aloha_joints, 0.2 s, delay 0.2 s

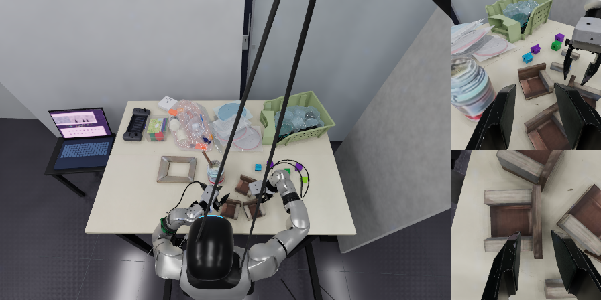R joints -62 -60 53 28 20 -8 89, 285 -162 66, -17 48 -86, 95 30 -2, 32. L joints -38 29 -16 -46 -80 68 39, 277 -21 163, 69 -66 -30, -69 -72 1, 37. Camera -97 -40 1034, 55 1 -84, 0 -100 -1
[-0.663, 0.499, -0.280, -0.809, -1.388, 1.193, 0.672, 0.47, -1.088, -1.045, 0.929, 0.486, 0.353, -0.137, 1.557, 0.40]

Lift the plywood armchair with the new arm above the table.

[-0.663, 0.499, -0.280, -0.809, -1.388, 1.193, 0.672, 0.48, -1.109, -1.025, 1.075, 0.547, 0.411, -0.216, 1.431, 0.41]
